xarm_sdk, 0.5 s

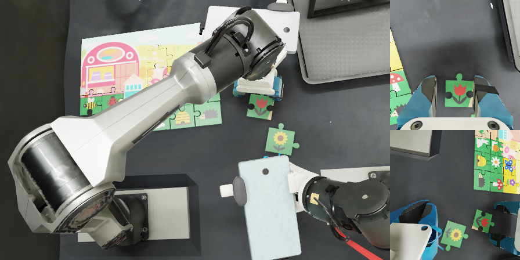R 56 -11 30, 28 50 -82, 95 0 32, 0. L 223 -41 26, 15 -7 -99, -25 -97 3, 56. Camera 1 0 703, 23 14 -96, -9 -98 -16
right.set_servo_cartesian([55.6, -11.2, 30.3, 158.5, -28.2, 100.3])
right.set_gripper_position(0)
left.set_servo_cartesian([222.9, -40.8, 25.7, 178.2, -9.6, -14.3])
left.set_gripper_position(363)

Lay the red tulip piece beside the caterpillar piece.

left.set_servo_cartesian([219.8, -39.8, 24.2, 179.1, -9.0, -15.3])
left.set_gripper_position(369)
